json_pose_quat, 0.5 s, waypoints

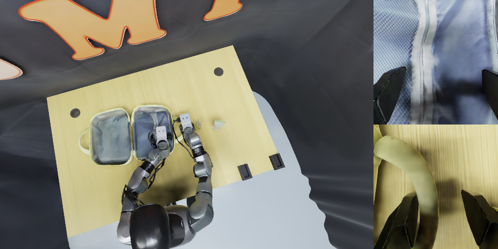R 416 -188 36, 55 0 -83, -3 -100 -1, 44. L 398 -40 43, 65 3 -76, -13 -98 -15, 81. Camera 193 -139 1057, 21 -5 -98, -26 -97 0
{"right": {"position": [0.416, -0.188, 0.036], "rotation": [0.002, -0.957, 0.014, -0.289], "gripper": 0.044}, "left": {"position": [0.398, -0.040, 0.043], "rotation": [0.047, -0.934, 0.087, -0.343], "gripper": 0.081}}

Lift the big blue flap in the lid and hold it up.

{"right": {"position": [0.415, -0.189, 0.034], "rotation": [-0.002, -0.958, 0.010, -0.285]}, "left": {"position": [0.397, -0.036, 0.062], "rotation": [0.054, -0.933, 0.093, -0.344], "gripper": 0.082}}
